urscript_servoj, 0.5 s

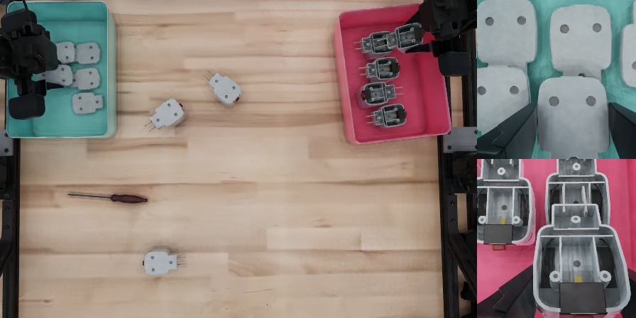R joints -80 93 51 -46 -26 -86, 246 -340 61, -5 44 -90, 99 12 1, 42. L joints 70 80 33 -35 16 63, 190 338 32, 4 -31 -95, -100 -10 -1, 41. Camera -3 3 700, 4 -2 -100, -1 -100 2
servoj([-1.3960, 1.6244, 0.8871, -0.8032, -0.4462, -1.5063]) # right
rq_move(122) # right
servoj([1.2261, 1.3993, 0.5817, -0.6068, 0.2852, 1.0961]) # left
rq_move(123) # left

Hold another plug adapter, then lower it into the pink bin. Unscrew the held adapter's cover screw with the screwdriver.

rq_move(74) # right
servoj([1.2261, 1.4013, 0.5859, -0.6151, 0.2852, 1.0961]) # left
rq_move(89) # left
